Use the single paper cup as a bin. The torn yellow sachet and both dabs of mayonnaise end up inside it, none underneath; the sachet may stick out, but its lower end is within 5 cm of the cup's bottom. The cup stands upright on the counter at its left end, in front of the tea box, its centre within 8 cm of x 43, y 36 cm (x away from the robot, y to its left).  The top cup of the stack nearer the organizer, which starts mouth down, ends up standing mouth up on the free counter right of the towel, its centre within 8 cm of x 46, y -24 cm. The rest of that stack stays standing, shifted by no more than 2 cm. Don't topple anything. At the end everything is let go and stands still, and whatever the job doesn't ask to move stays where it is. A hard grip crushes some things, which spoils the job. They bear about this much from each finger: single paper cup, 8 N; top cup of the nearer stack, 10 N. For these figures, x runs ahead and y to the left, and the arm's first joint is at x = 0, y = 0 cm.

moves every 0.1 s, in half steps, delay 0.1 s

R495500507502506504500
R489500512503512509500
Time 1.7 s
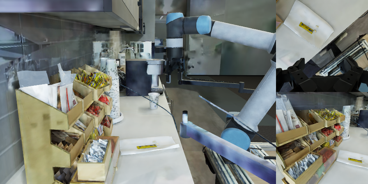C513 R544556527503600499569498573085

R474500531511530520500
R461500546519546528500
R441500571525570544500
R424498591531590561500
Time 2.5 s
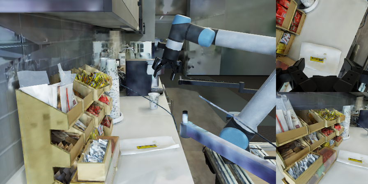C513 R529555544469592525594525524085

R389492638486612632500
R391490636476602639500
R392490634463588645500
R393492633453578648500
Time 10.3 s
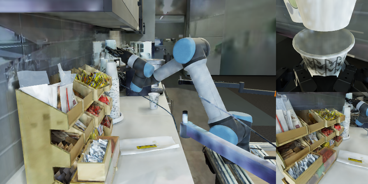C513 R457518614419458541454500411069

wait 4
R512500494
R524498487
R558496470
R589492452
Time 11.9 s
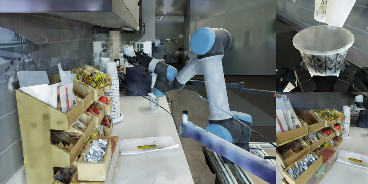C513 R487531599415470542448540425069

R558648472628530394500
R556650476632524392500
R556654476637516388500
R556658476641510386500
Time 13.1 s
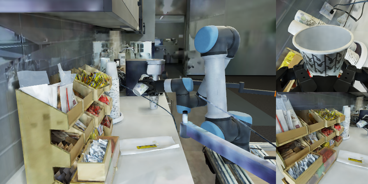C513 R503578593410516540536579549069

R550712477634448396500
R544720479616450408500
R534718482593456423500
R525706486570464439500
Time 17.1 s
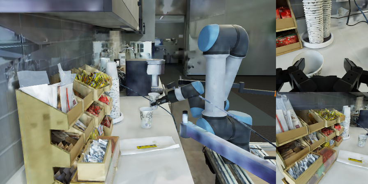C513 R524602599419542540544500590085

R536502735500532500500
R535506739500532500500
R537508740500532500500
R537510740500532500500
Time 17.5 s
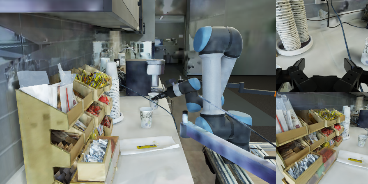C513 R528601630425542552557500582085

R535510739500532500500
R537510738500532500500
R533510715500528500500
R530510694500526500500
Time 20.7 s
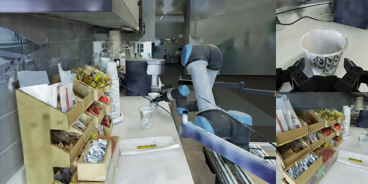C513 R531623682439543567574500568085

R481508516
R489506509501500498490
R493504503501500498490
R497494500500500500490
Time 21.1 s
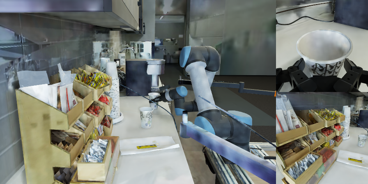C513 R529624684439542567574500568085

R498484499
R498470499
R500458500
R500432500
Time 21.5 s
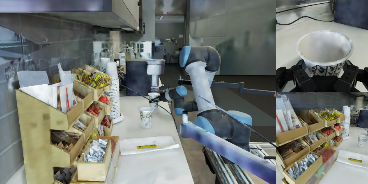C513 R529623685439543567574500567075

R500412500
R501392498
R500376497
R500388497
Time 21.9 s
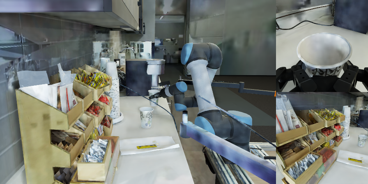C513 R529613685439543566574501567075

R500404497
R500432497
R501454498
R501472498
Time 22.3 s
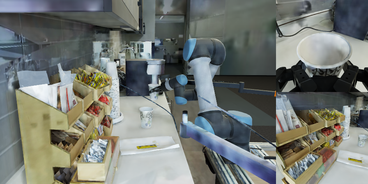C513 R529603685439543566574501568075

R501480498
R501486498
R501488498
R501490498
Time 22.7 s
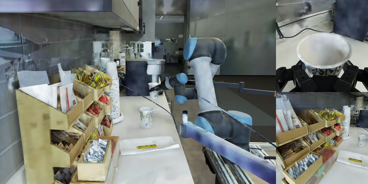C513 R529602685439543566574501568075

R501492498
hold
hold
hold
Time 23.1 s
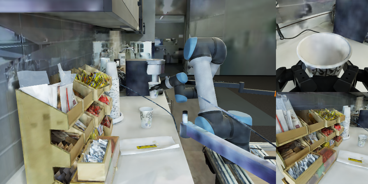C513 R529600684439542567574500568075

R501506498
R500506500
R500504500
R500504500
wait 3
R499492494
R499482487
R498448467
R498416447
R490396410503496500500
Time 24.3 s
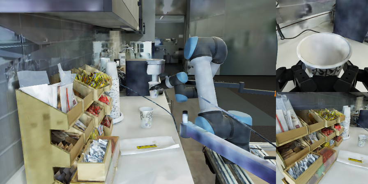C513 R529599683439543567574500567075

R485384378503492500500
R474406338502484501500
R465432305500476500500
R457458282500470500500
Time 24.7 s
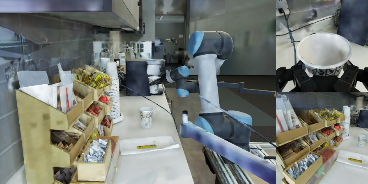C513 R528587670437542565572500569075

R453476267500466500500
R451486259500462500500
R449492255502462501500
R449494252502460501500
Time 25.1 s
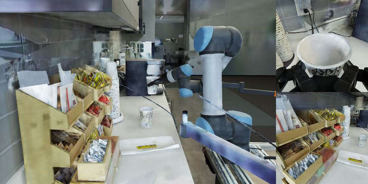C513 R522584640428543555561501579075

R450496250502460501500
R453498250503460500500
R455498249503460500500
R461502248501460498500
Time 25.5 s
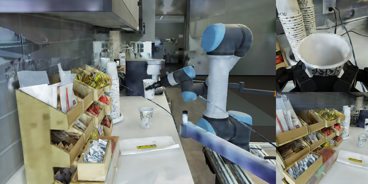C513 R516584610420542542547500588075

R465504249500460500500
R468506249500460500500
R473508249500460500500
R475510249502458501500
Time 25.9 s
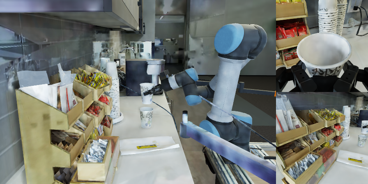C513 R511584581414543529532500595075

R478512248502458501500
R481514248502458501500
R483514249500458500500
R483514249500458500500
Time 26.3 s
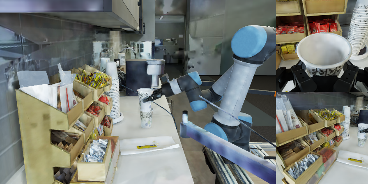C513 R508586551410542514515500599075

R485512248500458500500
R488516248500458500500
R491520247502458501500
R497526249502458501500
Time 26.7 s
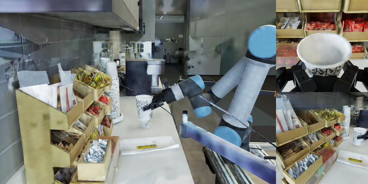C513 R506588521410543498498500600075

R501530250502460501500
R507536252499460502500
R512542252499460502500
R518550254499462502500
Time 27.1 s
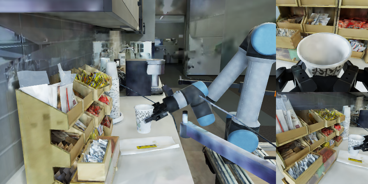C513 R506592491411543483481500598075

R524556256499462502500
R528560261500462500500
R532562266500464500500
R529566291500468500500
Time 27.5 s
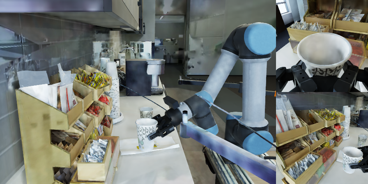C513 R508599466414543471468500595075

R526570316499472502500
R520586363499478502500
R515600401500484503500
R509594438500490503500
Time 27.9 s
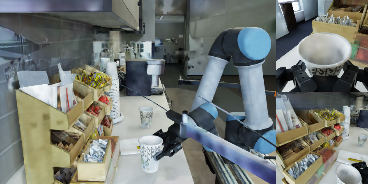C513 R511609442419543460456500590075

R505584465
R503568482
R501554491
R499544494
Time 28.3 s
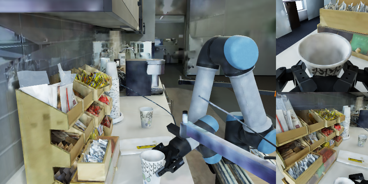C513 R512619438419542458454500589075

R498536496
R498524496
R500516497
R500508497500500500510
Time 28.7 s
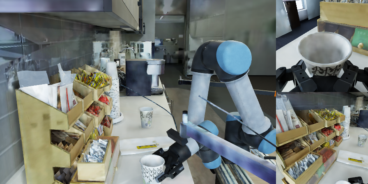C513 R512623438419542458454500589075

R500504497500500500510
R500500497500500500510
R500500497500500500510
hold
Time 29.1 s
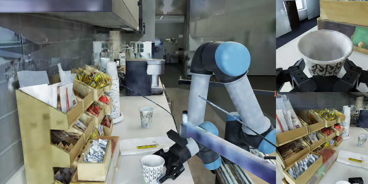C513 R512624438419542458454500589084

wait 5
R511498505
R522494510
R546484525
R568472535
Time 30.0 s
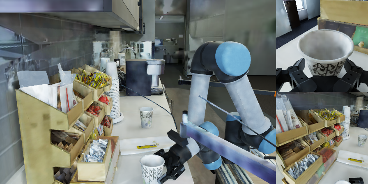C513 R514624438420543458454500589085

R564434535
R554398531
R542368531501500498500
R532348532503502495500
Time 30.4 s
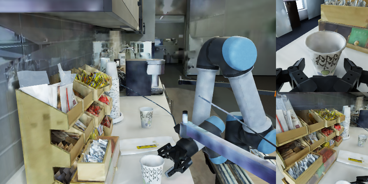C513 R520617442420543458454500589085

R525376562509504480460
R522408591517508465460
R521456631526512445460
R518482617523512450490
